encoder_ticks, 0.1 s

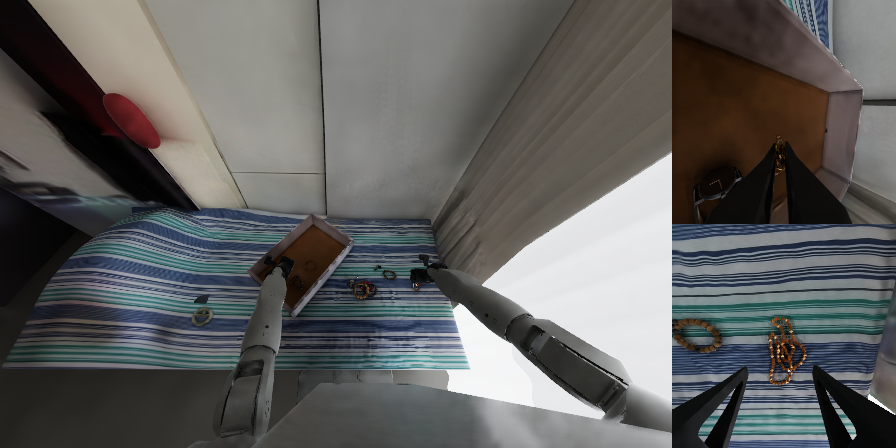R joints -23 -38 56 55 -73 -35 -13, 538 -370 62, 26 1 -97, -3 -100 -2, 75. L joints 6 5 6 -57 68 18 -13, 611 295 92, 69 -7 -72, 64 -41 65, 10. Torso joints -205. Base. Camera 159 58 1041, 59 0 -81, 0 -100 0
1789,1612,2684,2674,1216,1653,1897,75,2115,2100,2115,1399,2819,2258,1898,10,-205,0,0,2048

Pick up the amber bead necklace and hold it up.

1785,1613,2687,2668,1222,1653,1902,75,2121,2102,2115,1410,2819,2257,1897,5,-205,0,0,2048
